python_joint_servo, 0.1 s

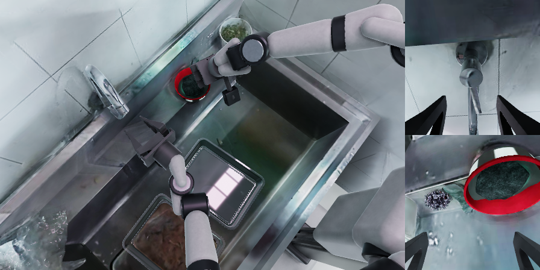R joints -101 11 -109 -62 -11 -14 -43, 564 -75 352, 44 -16 -88, 34 94 0, 82. L joints -67 56 -92 -99 -112 36 -42, 574 204 419, 100 -1 1, 1 100 7, 49. Camera 291 272 1086, 20 -23 -95, -75 -66 0
right.servo_j([-1.759, 0.184, -1.901, -1.088, -0.197, -0.253, -0.749])
right.gripper.move(0.082)
left.servo_j([-1.175, 0.981, -1.597, -1.722, -1.961, 0.625, -0.731])
left.gripper.move(0.049)

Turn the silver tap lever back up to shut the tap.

finish()
